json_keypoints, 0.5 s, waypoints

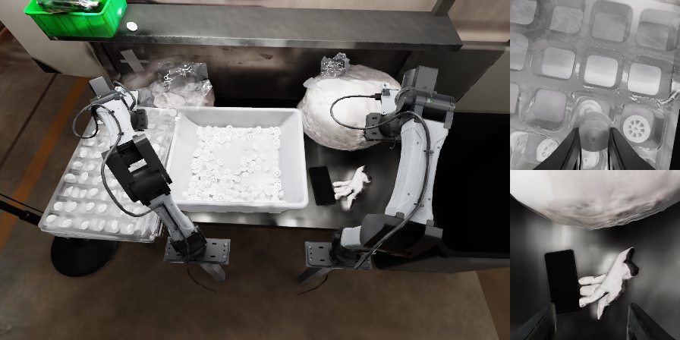R 276 -280 306, 44 0 -90, -1 -100 -1, 46. L 384 455 167, 46 7 -88, 13 -99 -1, 20. Camera -178 38 901, 48 1 -88, 4 -100 0
{"right": {"points": [222.6, -280.0, 413.5, 275.8, -246.7, 306.1, 275.4, -312.6, 305.7]}, "left": {"points": [328.0, 447.0, 272.7, 386.5, 435.5, 166.7, 381.1, 475.1, 167.0]}}

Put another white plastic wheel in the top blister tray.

{"right": {"points": [222.5, -280.0, 413.6, 275.9, -246.6, 306.3, 275.6, -312.6, 305.9]}, "left": {"points": [337.0, 561.7, 259.1, 396.8, 550.0, 154.2, 392.0, 585.2, 153.6]}}
